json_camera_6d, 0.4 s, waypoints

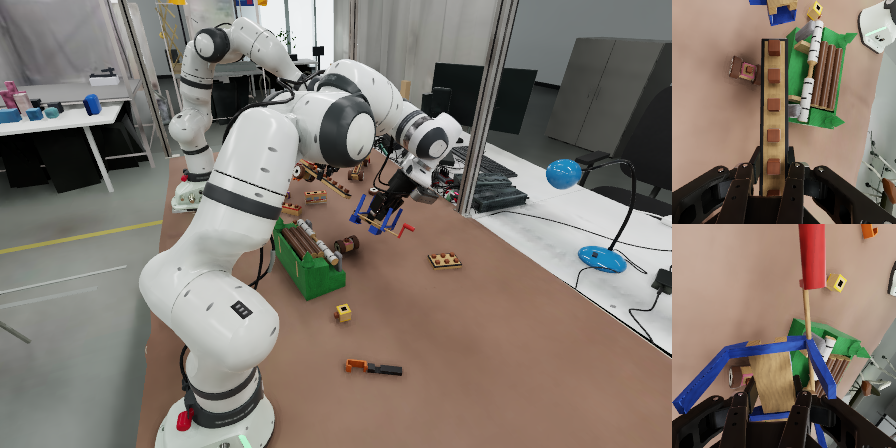R 116 -14 1022, -56 74 37, -58 -3 -81, 44. L -44 -162 1178, -28 96 8, -65 -13 -75, 32. Camera 716, 0 -85 -53
{"right": {"position": [0.116, -0.014, 1.022], "rotation": [0.589, 0.673, -0.447, -0.582, -0.030, -0.812], "gripper": 0.044}, "left": {"position": [-0.044, -0.162, 1.178], "rotation": [0.707, 0.263, -0.656, -0.649, -0.126, -0.750], "gripper": 0.032}}

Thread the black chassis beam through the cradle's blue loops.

{"right": {"position": [0.103, -0.029, 1.030], "rotation": [0.512, 0.678, -0.528, -0.630, -0.121, -0.767], "gripper": 0.004}, "left": {"position": [-0.044, -0.162, 1.178], "rotation": [0.707, 0.263, -0.657, -0.650, -0.126, -0.750], "gripper": 0.000}}
